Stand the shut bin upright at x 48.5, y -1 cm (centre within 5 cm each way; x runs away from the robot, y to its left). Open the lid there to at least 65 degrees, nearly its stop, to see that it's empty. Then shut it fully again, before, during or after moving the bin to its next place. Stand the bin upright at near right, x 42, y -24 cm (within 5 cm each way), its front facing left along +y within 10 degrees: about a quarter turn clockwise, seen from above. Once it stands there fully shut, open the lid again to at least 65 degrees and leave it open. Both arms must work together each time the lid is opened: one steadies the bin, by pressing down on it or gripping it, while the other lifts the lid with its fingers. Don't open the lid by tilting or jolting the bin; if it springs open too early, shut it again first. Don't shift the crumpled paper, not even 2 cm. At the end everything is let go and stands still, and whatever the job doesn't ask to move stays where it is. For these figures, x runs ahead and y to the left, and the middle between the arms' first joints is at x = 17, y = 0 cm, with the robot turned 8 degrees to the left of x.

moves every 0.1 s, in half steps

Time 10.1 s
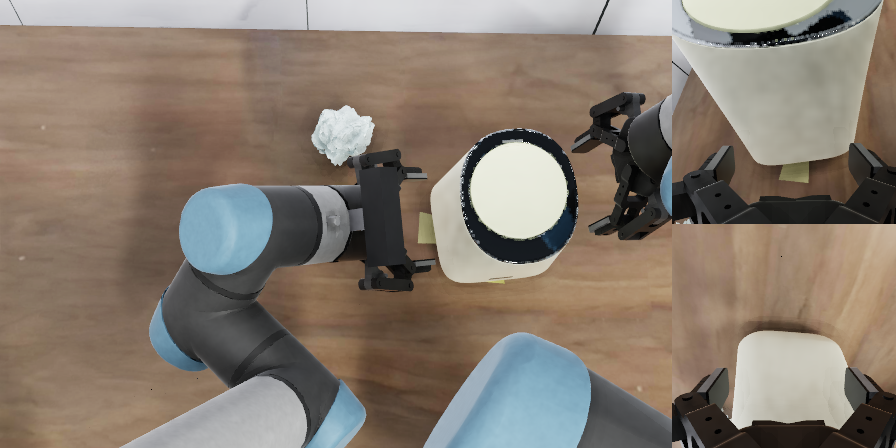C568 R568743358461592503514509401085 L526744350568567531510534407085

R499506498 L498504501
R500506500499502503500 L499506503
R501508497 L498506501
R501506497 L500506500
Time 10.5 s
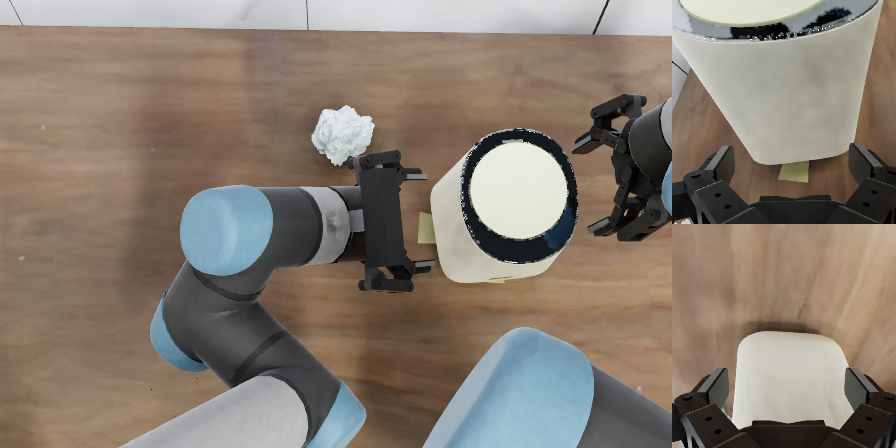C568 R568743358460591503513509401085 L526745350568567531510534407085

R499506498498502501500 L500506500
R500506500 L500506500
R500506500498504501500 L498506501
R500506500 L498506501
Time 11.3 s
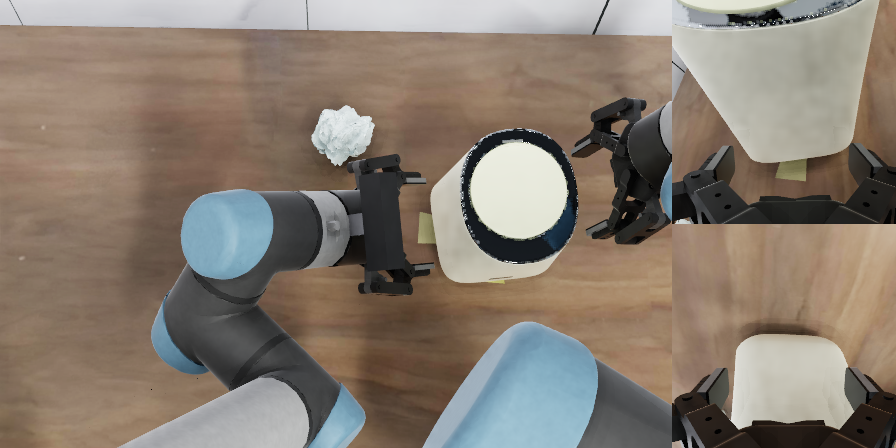C568 R568745357459591503511509401085 L526746350568567531510534407085

hold
hold
R496502498501502502460 L501500502500502500477
R491502497501504502460 L502502503500502500477
R488502496500504500460 L507502503500502500478
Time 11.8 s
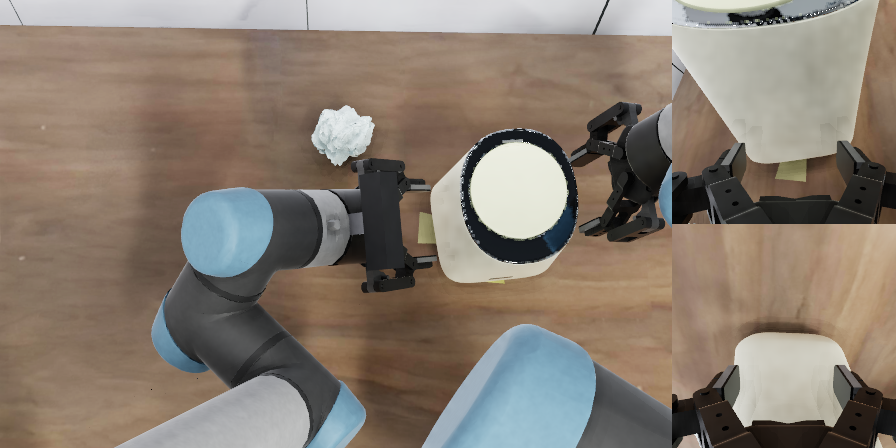C568 R567745357459591504510509401062 L527747350568567531509534406065

R487500499500502500460 L509500503500500500494
R489498498500500500460 L511496502
R489498498500500500460 L511496502
R490498500500500500471 L511498502
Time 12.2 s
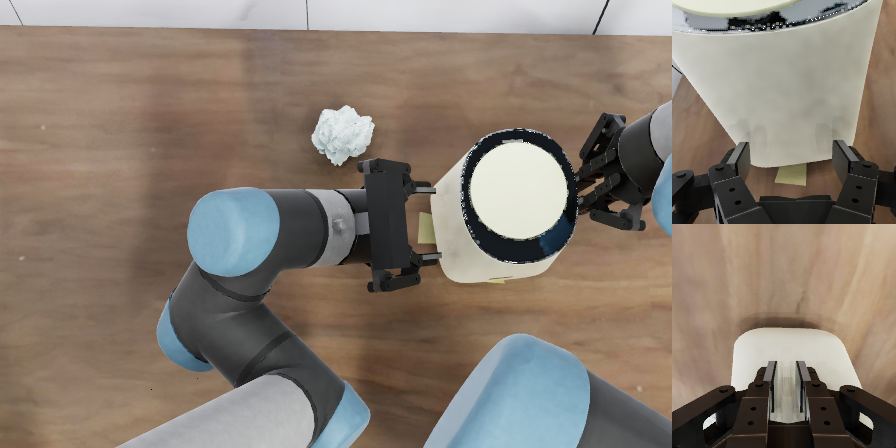C568 R566745357459591504509509401009 L528747350568567531509534406062

R490500500500500500485 L511498502
R494500499 L512500504
R496500498 L512500504
L515504507
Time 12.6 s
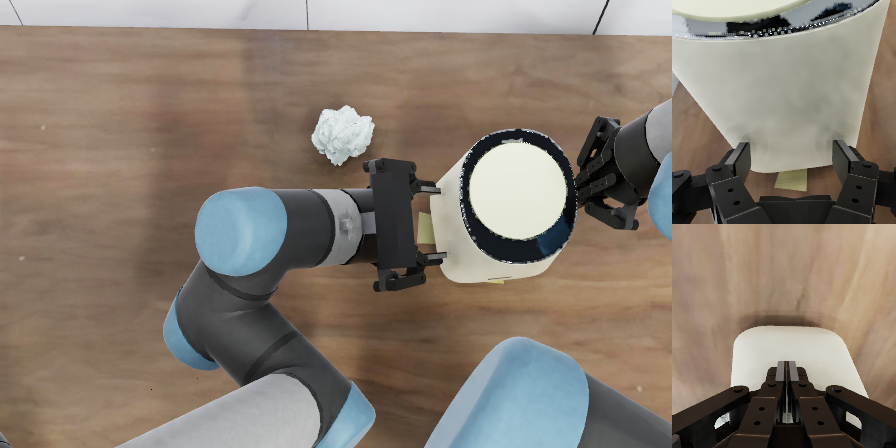C568 R565745357459591504509509401001 L529748350568567531509534406062

L516504506
L513502505
R497496499 L512498504
R497492499 L512494504
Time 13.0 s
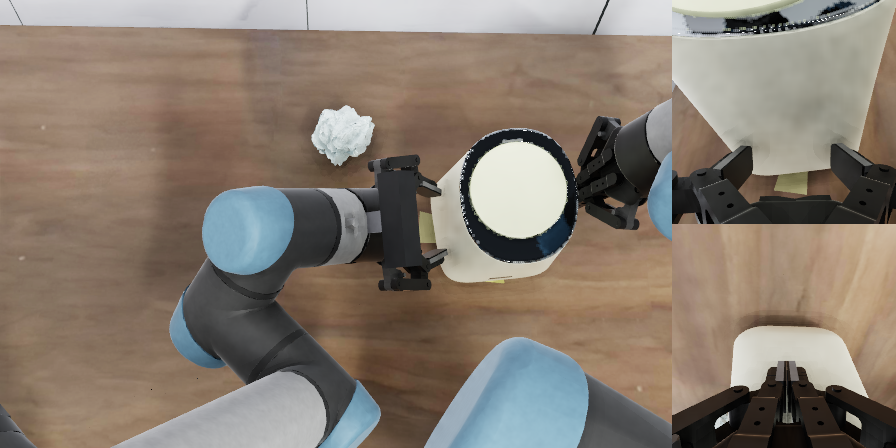C568 R565745357459591504509509401001 L531749351567567531509534406062

R496482498 L511484502
R496474498 L510472500
R494466499 L507462500
R496466501 L508458502
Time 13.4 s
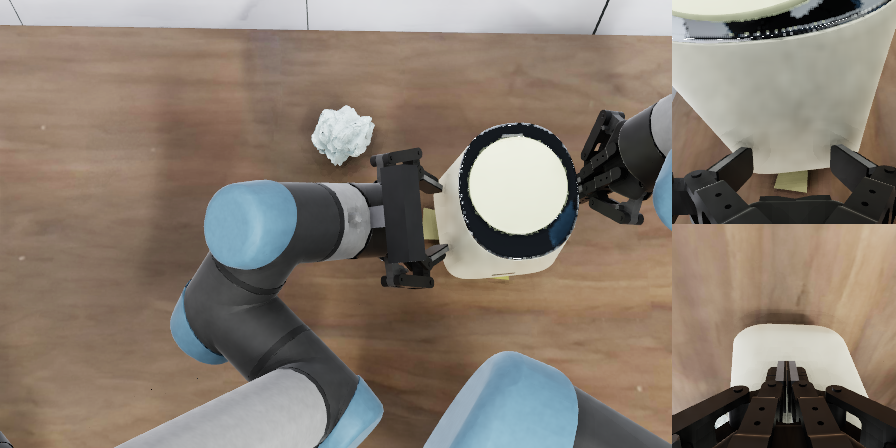C568 R565741357459591504509509401001 L531746351567568531509534406062

R496476501 L507468500
R494488499 L507478500
R494498499 L507488500
R494498499 L507488500
R494498499 L507488500
R494498499 L507488500
R494498499 L507490500
R494498499 L507490500
R494498499 L507488500
R494498499 L507488500
R494498499 L507490500
R494498499 L507490500
R494498499 L507490500
R493498497 L504488499
R489498495 L503488498501504497500
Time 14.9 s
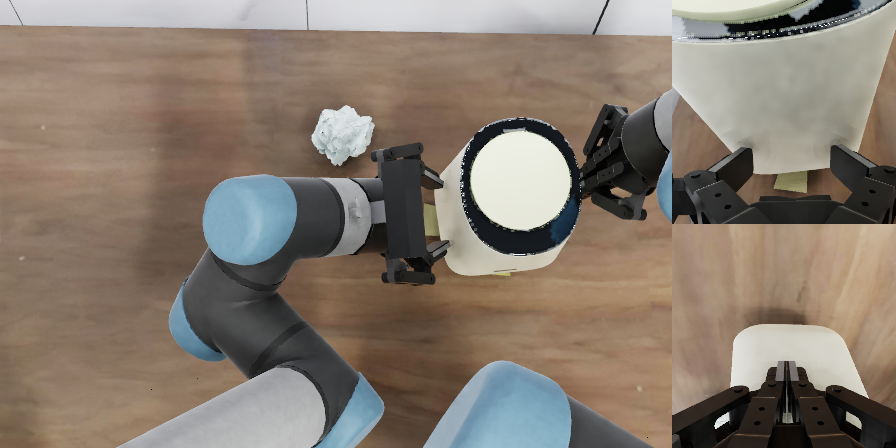C568 R565739357459591505509509401001 L531744351567567531509534406062

R484498491500502500499 L497488495502506496500
R479498488498504501499 L491490494503506498500
R473498482498506501499 L483490492502508499500
R469500480499506503499 L480490492502508499500
